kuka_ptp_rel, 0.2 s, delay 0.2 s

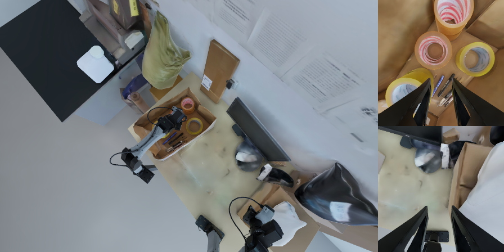R joints -13 77 99 -85 -7 -12, 274 -349 306, 48 2 -88, 3 -100 -1, 43. L joints -7 105 99 -67 -10 -25, 410 292 170, 30 14 -94, 34 -94 -3, 41. Camera 265 62 1235, 16 13 -98, 61 -79 0

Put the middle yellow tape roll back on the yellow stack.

R: GRIP(44.3)
L: PTP_REL {A1 5.21, A2 -3.31, A3 -2.97, A4 -0.02, A5 2.35, A6 7.38}
L: GRIP(41.6)
